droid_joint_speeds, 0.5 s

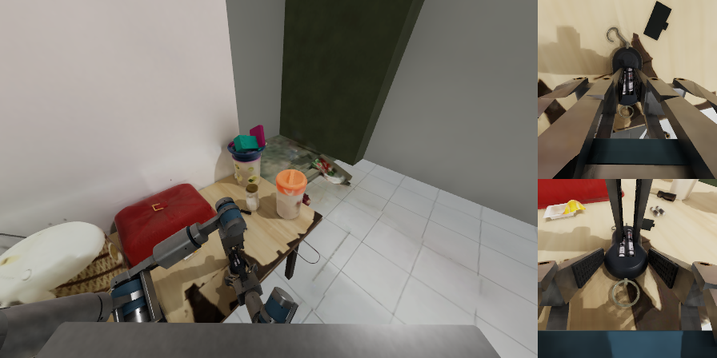R joints 112 -104 -145 -73 -22 50 41, 417 137 19, 73 36 -58, 44 -90 -1, 69. L joints -118 -96 147 -89 -15 108 -86, 445 147 42, 9 4 -99, 45 -90 1, 14. Torso joints 28. Base. Camera 49 1 777, 79 0 -61, 1 -100 0

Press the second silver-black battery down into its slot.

[0.00, 0.00, 0.00, 0.00, 0.01, 0.00, -0.01, 0.70, -0.08, -0.01, -0.12, 0.06, -0.17, 0.04, 0.09, 0.83, 0.000, 0.000, 0.000, 0.000]
